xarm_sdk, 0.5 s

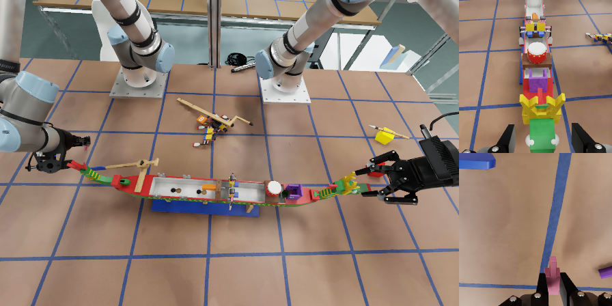R 406 -488 55, -49 -5 -87, 11 -99 0, 15. L 635 409 236, -5 -73 -68, -100 6 0, 57. Camera 816 17 706, -50 7 -86, 2 100 6
right.set_servo_cartesian([406.4, -488.2, 54.9, -179.7, 29.5, 6.7])
right.set_gripper_position(148)
left.set_servo_cartesian([634.7, 409.2, 236.2, 179.7, -47.0, -93.5])
left.set_gripper_position(548)

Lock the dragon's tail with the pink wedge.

right.set_servo_cartesian([406.6, -488.0, 64.8, -179.6, 29.4, 6.9])
right.set_gripper_position(2)
left.set_servo_cartesian([634.7, 409.4, 236.0, 179.8, -47.1, -93.5])
